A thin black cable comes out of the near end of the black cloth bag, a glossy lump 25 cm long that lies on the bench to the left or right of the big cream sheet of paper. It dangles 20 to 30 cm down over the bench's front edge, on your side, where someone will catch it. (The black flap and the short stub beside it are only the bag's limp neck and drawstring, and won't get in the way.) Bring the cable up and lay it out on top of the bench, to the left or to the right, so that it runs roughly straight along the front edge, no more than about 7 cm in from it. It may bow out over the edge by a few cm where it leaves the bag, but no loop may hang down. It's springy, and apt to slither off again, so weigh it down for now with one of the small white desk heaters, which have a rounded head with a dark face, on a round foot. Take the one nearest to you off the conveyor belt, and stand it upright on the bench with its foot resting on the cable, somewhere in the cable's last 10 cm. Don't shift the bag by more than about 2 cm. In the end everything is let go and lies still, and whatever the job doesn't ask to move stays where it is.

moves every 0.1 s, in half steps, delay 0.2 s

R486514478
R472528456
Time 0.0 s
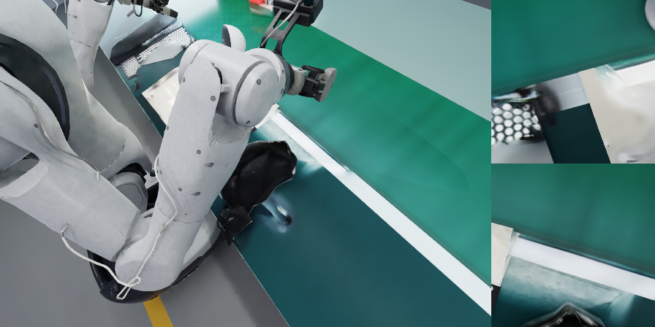C563 R515585340545560566583499444121e441597257 L414610475575559531538500408121e331606392

R464538444e430490436
R475526463e457478436
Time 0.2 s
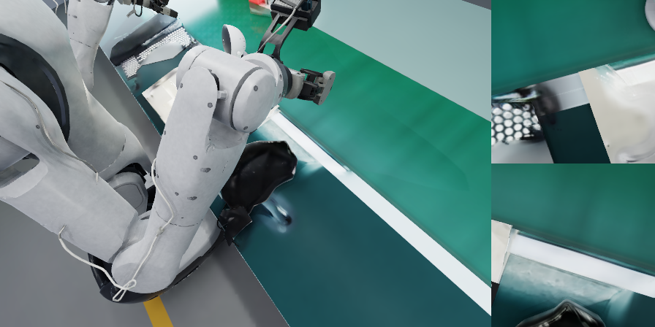C563 R513587336546559566583499444121e437597254 L414610475575559531538500408121e331606392

R476530457496498501494
R468532451497498500494
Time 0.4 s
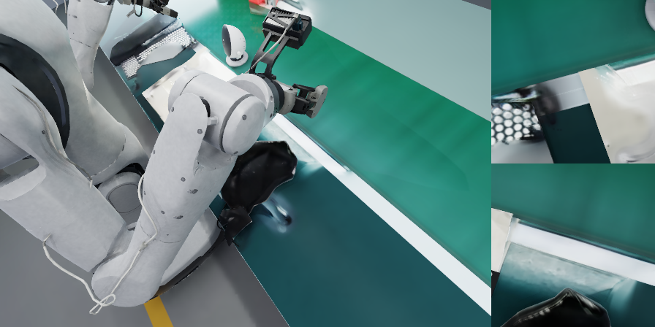C563 R510590331546559566583499444121e431597249 L414610475575559531538500408121e331606392

R462540442
R475526463e449486470
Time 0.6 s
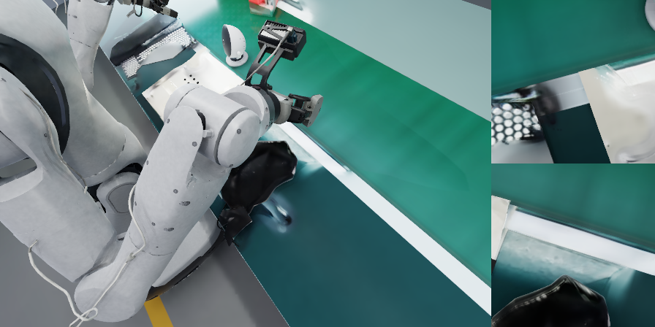C563 R507592327545560566584498445116e425596245 L414610475575559531538500408121e331606392

R477526462500500503500e451482469
R469532450
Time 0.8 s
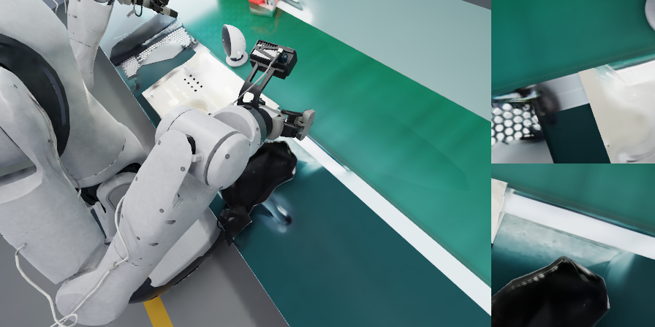C563 R504595323545559567583499444116e419595243 L414610475575559531538500408121e331606392

R464538441
R474526462
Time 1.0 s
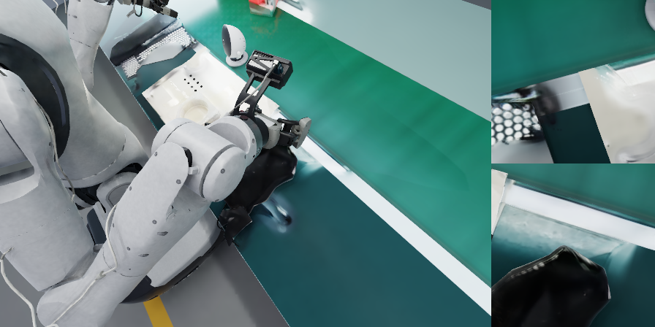C563 R502598318544560567584498446116e413594241 L414610475575559531538500408121e331606392

R475526463500500503495
R469528453499498501495
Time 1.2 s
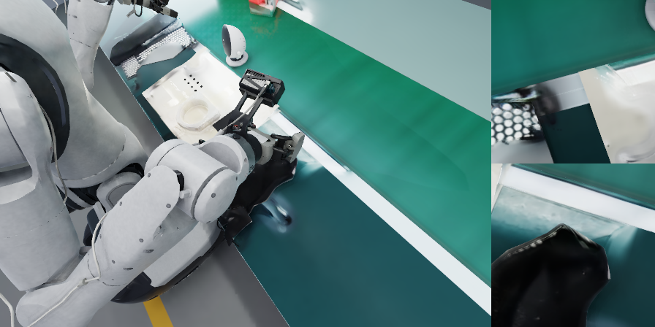C563 R499601314544560566584499445116e406594240 L414610475575559531538500408121e331606392

R464536441
R477526462
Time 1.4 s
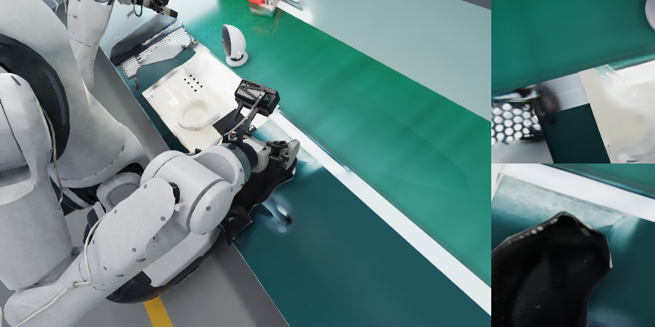C563 R496603310543561567585498447112e400593240 L414610475575559531538500408121e331606392

R477526462
R470530451
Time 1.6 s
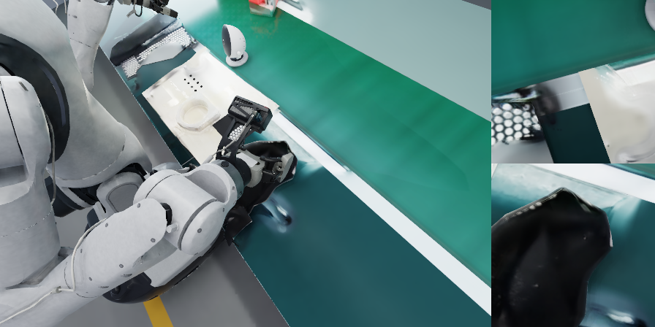C563 R493606306543561566584499446111e395592241 L414610475575559531538500408121e331606392

R464540438500500503500
R477528459
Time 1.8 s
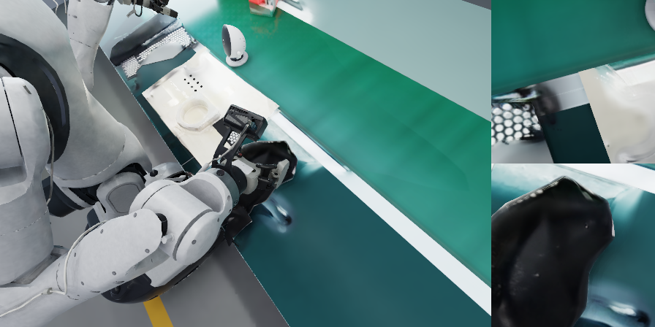C563 R490609302543561567585498447111e389591241 L414610475575559531538500408121e331606392

R479526458500502503494
R470528451499500501494e456466493
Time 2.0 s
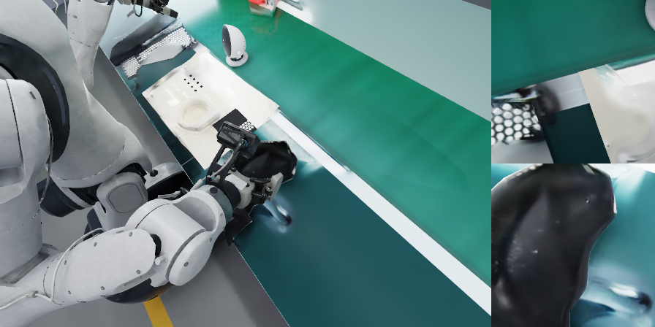C563 R488612297542561567585499447111e385589242 L414610475575559531538500408121e331606392

R464540438e450458491
R473530457
